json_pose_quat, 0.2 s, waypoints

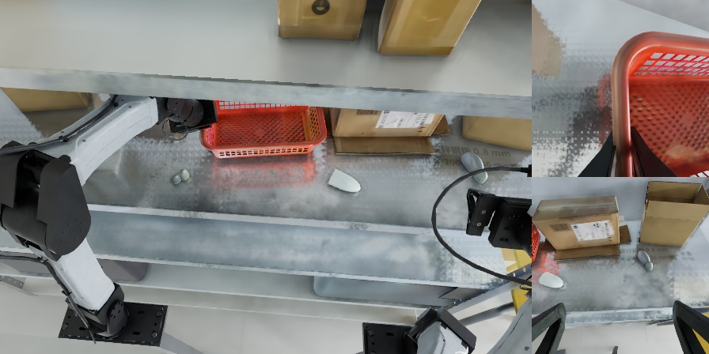R 189 -362 230, 83 -2 -56, -3 -100 1, 98. L 426 166 72, 48 -17 -86, 15 -95 28, 12. Camera -93 -14 739, 50 4 -87, 8 -100 0
{"right": {"position": [0.189, -0.362, 0.230], "rotation": [0.009, 0.882, -0.010, 0.471], "gripper": 0.098}, "left": {"position": [0.426, 0.166, 0.072], "rotation": [0.117, 0.958, 0.108, 0.238], "gripper": 0.012}}

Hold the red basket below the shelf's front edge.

{"right": {"position": [0.189, -0.361, 0.230]}, "left": {"position": [0.430, 0.164, 0.074], "rotation": [0.123, 0.955, 0.105, 0.247], "gripper": 0.000}}
